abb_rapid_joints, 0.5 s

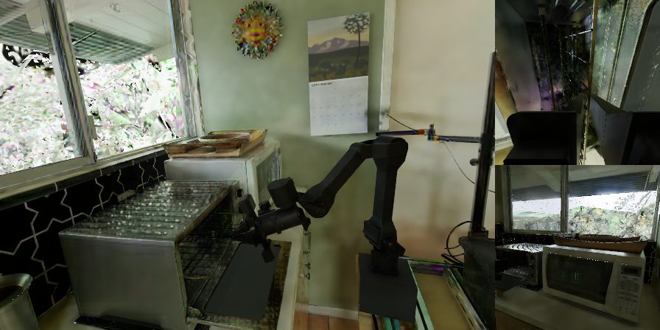R joints 31 87 41 25 17 98, 400 186 151, 91 22 -34, -34 -5 -94, 6. Camera 103 754 499, 38 -90 -22, -92 -37 -7
MoveAbsJ [31.3,87.2,41.0,25.2,16.8,98.1], vmax, fine, tool0;
g_MoveTo 5.5;

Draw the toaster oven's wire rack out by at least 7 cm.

MoveAbsJ [32.6,83.6,38.0,24.3,17.8,98.8], vmax, fine, tool0;
g_MoveTo 0.0;
